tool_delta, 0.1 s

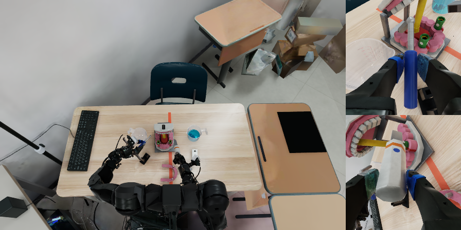R 43 1153 383, -25 46 85, 43 84 -32, 32. L -157 1169 462, 69 41 59, 65 -1 -76, 16. Camera 1295, 1 87 49, 100 -1 0

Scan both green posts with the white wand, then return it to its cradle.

R504504493504501490468 L498500500500500500484
